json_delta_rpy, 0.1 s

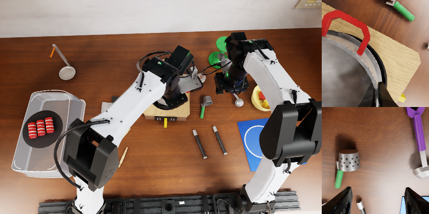R 392 -229 101, 0 0 -100, 7 -100 0, 55. L 355 -41 134, 11 -25 -96, -92 -40 0, 5. Camera 67 26 796, 36 -1 -93, -4 -100 0

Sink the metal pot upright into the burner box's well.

{"left": {"position": {"x": -0.3, "y": -0.1, "z": 0.5}, "grip": 0.00}}
